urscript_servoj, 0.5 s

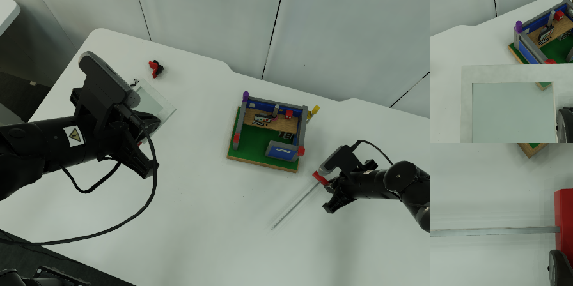R joints 2 120 -76 21 40 -71, 420 -222 58, 15 27 -95, 86 -51 -1, 11. L joints -24 69 -63 0 41 4, 324 161 349, 66 -31 -69, -45 -89 -4, 7. Camera 164 -1 733, 38 13 -92, 31 -95 0
servoj([0.0342, 2.1013, -1.3314, 0.3719, 0.7067, -1.2326]) # right
rq_move(227) # right
servoj([-0.4222, 1.1993, -1.1066, -0.0014, 0.7202, 0.0645]) # left
rq_move(238) # left

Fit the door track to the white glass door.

servoj([-0.0523, 2.0347, -1.3847, 0.2470, 0.7537, -0.8022]) # right
rq_move(255) # right
servoj([-0.5281, 1.3843, -1.1903, 0.2495, 0.7590, 0.2003]) # left
rq_move(255) # left
